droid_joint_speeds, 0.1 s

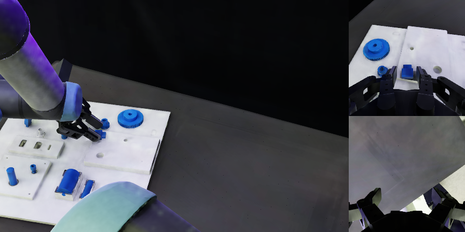R joints -204 -117 116 -89 -90 18, 328 -248 311, -1 1 -100, -67 -75 0, 85. L joints -164 -60 119 -151 -135 86, 516 355 43, 23 -67 -71, -95 -32 -1, 35. Camera -317 -148 911, 71 26 -66, 34 -94 0

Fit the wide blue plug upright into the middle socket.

[0.00, 0.00, 0.00, 0.00, 0.00, 0.00, 0.00, 0.00, 0.00, 0.00, 0.00, 0.00, 0.00, 0.63]
